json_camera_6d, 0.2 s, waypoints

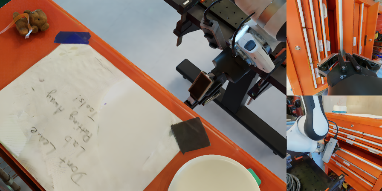R 98 28 870, -71 69 10, 32 20 93, 15. Camera 874, 0 -47 -88
{"arm": {"position": [0.098, 0.028, 0.870], "rotation": [-0.623, -0.692, 0.365, 0.321, 0.200, 0.926], "gripper": 0.015}}

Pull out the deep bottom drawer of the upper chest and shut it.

{"arm": {"position": [0.076, 0.048, 0.858], "rotation": [-0.625, -0.694, 0.358, 0.317, 0.194, 0.928], "gripper": 0.000}}
